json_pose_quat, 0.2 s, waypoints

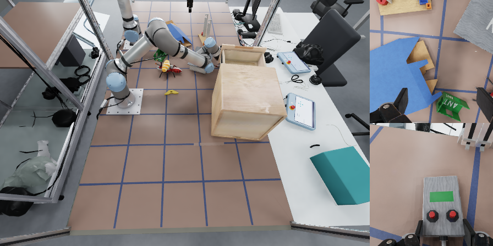R 824 28 20, 58 17 -80, 28 -96 0, 54. L 500 265 347, -3 -4 -100, 11 -99 3, 89. Camera 421 -1124 993, 3 49 -87, 100 -3 2
{"right": {"position": [0.824, 0.028, 0.020], "rotation": [0.045, -0.939, -0.132, -0.315], "gripper": 0.054}, "left": {"position": [0.500, 0.265, 0.347], "rotation": [0.018, 0.998, 0.053, -0.016], "gripper": 0.089}}

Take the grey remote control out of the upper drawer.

{"right": {"position": [0.821, 0.027, 0.016], "rotation": [0.042, -0.940, -0.131, -0.312], "gripper": 0.070}}
